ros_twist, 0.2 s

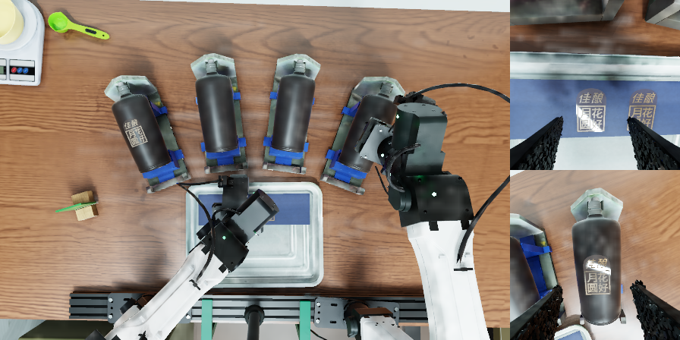R 410 -243 198, 49 -12 -86, -32 -95 -5, 58. L 242 35 47, 22 -6 -97, 5 -100 7, 58. Camera 301 6 851, 4 0 -100, 3 -100 0

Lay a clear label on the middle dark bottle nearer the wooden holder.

right_twist: {linear: {x: 0.000, y: 0.000, z: 0.000}, angular: {x: 0.00, y: 0.00, z: 0.00}}
right_gripper: {position: 0.059}
left_twist: {linear: {x: 0.024, y: -0.026, z: -0.004}, angular: {x: 0.05, y: -0.04, z: -0.08}}
left_gripper: {position: 0.052}
